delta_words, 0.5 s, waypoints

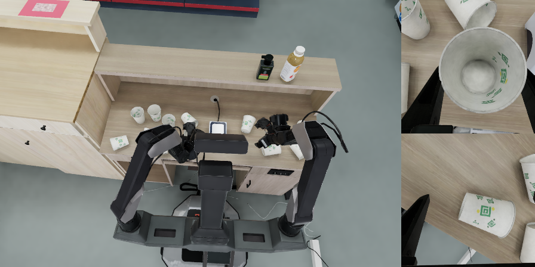R 328 1030 508, -12 89 44, 81 -17 57, 106. L -38 1038 521, -2 64 77, 100 2 2, 67. Camera 1158, 1 89 46, 100 -1 0

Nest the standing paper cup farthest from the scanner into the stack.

L right 1 down 20 away 1 ccw 2 open 24
